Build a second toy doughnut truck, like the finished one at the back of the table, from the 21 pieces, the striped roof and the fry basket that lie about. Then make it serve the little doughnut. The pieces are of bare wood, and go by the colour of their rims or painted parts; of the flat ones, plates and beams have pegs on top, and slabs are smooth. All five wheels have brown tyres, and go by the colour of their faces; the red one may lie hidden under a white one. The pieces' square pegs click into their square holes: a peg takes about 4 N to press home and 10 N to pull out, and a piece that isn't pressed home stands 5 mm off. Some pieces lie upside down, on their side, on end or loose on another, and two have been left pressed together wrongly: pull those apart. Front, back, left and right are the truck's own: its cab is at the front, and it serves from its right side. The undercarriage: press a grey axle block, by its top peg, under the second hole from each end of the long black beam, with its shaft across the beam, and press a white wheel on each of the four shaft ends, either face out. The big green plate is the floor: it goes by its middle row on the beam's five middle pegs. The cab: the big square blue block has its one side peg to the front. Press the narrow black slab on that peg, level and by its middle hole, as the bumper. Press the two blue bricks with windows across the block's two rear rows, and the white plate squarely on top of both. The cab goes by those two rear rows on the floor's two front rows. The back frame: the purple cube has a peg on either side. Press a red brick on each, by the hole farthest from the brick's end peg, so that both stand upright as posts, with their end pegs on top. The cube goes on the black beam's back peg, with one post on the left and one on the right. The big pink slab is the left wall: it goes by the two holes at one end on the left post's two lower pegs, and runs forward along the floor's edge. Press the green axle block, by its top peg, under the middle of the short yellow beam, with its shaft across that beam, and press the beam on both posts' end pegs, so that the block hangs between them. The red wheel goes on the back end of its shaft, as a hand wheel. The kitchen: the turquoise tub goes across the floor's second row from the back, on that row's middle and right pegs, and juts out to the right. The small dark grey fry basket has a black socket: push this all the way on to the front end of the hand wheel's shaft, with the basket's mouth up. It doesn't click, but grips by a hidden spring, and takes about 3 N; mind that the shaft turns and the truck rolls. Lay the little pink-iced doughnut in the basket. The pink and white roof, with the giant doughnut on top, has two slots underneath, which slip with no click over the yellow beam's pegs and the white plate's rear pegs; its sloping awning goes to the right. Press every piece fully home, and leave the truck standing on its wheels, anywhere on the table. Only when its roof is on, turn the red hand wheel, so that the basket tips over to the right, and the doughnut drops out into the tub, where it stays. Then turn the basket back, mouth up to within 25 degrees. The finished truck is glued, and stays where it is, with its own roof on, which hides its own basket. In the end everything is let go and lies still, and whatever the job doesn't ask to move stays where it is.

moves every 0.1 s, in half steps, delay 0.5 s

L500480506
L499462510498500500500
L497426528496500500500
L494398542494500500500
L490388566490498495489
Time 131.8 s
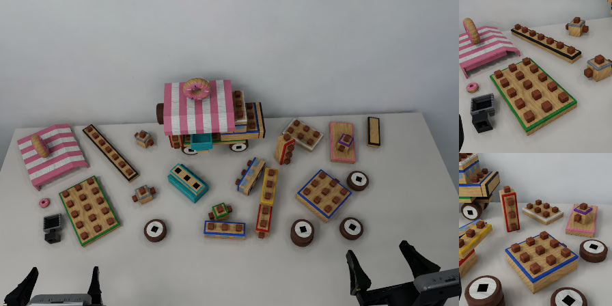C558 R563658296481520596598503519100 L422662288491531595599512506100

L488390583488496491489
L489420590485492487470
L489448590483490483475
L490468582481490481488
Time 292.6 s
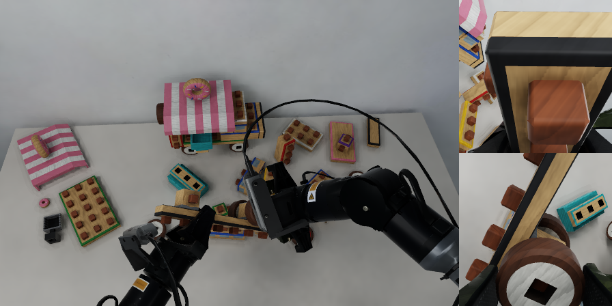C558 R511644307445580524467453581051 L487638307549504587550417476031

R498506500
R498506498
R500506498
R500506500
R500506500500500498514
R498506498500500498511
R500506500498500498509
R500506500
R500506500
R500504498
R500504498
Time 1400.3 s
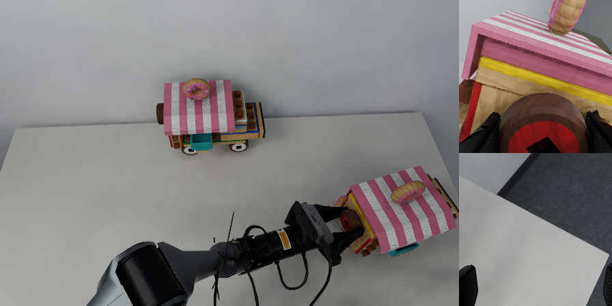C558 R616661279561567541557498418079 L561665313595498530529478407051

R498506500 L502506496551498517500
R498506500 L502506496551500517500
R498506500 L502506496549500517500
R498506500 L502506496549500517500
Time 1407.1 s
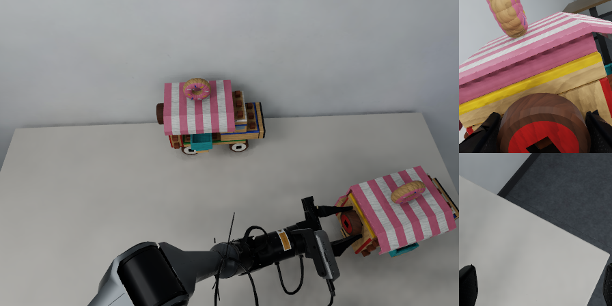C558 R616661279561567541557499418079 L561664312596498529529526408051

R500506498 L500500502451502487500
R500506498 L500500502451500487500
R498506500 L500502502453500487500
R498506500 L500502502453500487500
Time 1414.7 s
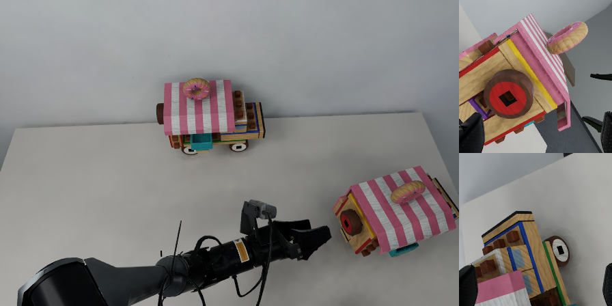C558 R605650294536571560486568428079 L540655305594504534522416450073

R473496513506510530500 L496502504
R477496511504508528500 L496500502
R475496513504508528500 L496500502
R481498509503504522500
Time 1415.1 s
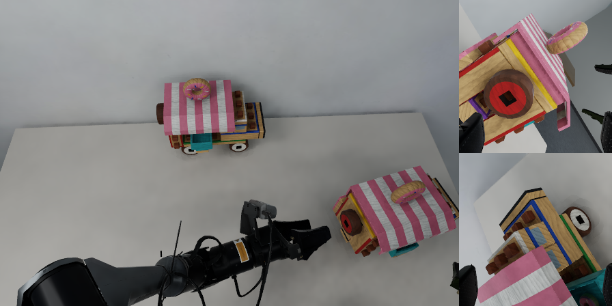C558 R602647297528572564463569438079 L539655305594504534522416450073

R482500507501504520500
R479500509501504520500 L498502502
R482498507501506520500 L498502502
R482500507501504520500
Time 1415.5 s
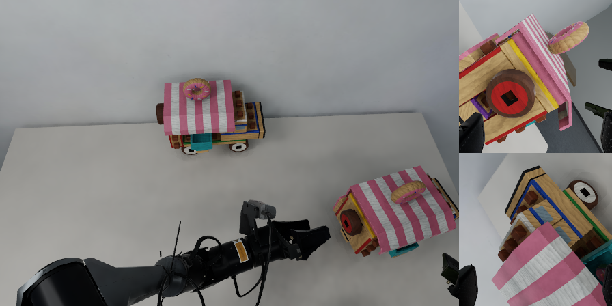C558 R599645299522572566450567444079 L539655305594504535522416450073

R484500505499504518500
R486502503499500514500
R490504503497500510500
R490506501498498506500
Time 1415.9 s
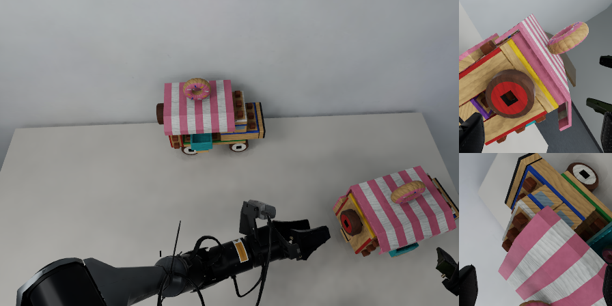C558 R597644300519572567442563449079 L539655305594504535522416450073

R494506500498498506500
R496506500
R496506500
R494508500496496504500
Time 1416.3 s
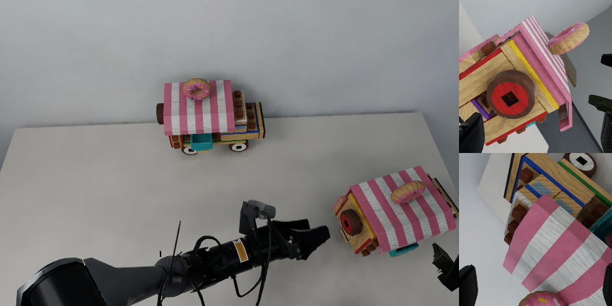C558 R596643301516571568438561451079 L539655305594504535522416450073

R494508500496496504500
R494508500496498504500
R494508500496498504500
R496506498496498504500
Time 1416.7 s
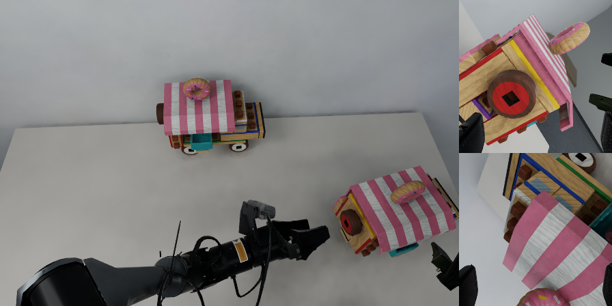C558 R596643301516571568437561451079 L539655305594504535523416450073

R496506498
R496506498
R496506498
R496506498
R496506498
R496508498
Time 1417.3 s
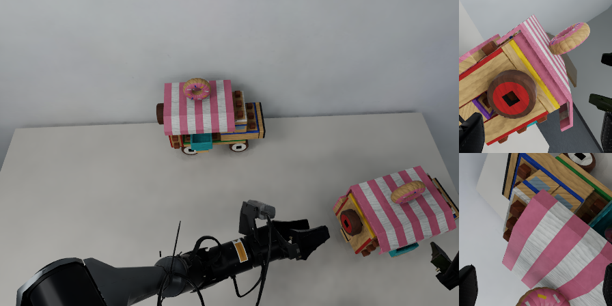C558 R595643301515572568437560451079 L539655305594504535523416450073

R496508498
R496508498
R496506498
R496506498
R496506500
R498506500
R498504500
R498504498
R498504500
R498504500
R498504500
R498504498
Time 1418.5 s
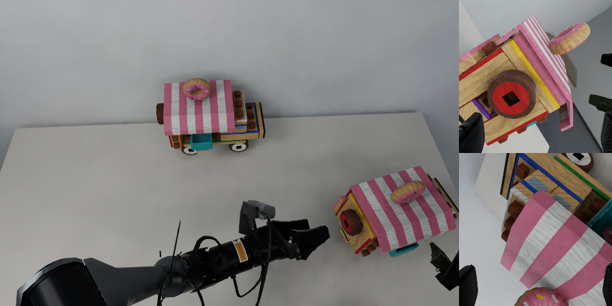C558 R595643301515572568437560451079 L539655305594504535523416450073

R498504498
R498504500
R498504500
R498504500
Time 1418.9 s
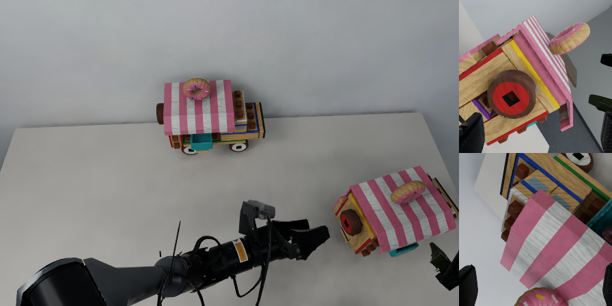C558 R595643301515572568437560451079 L539655305594504535523416450073

R498504500
R498504500
